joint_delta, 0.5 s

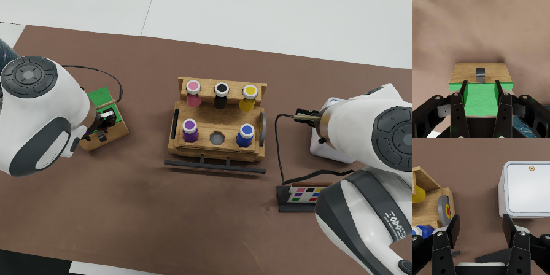R joints -1 -21 25 -141 -19 150 49, 513 -205 237, 55 -8 -83, -14 -99 0, 59. L joints -8 -22 -9 -148 11 136 124, 449 342 148, 20 15 -97, -58 81 0, 45. Camera 181 24 777, 42 4 -91, 13 -99 1

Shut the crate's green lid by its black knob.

R500500500500500500500501 L500502500503500500500499
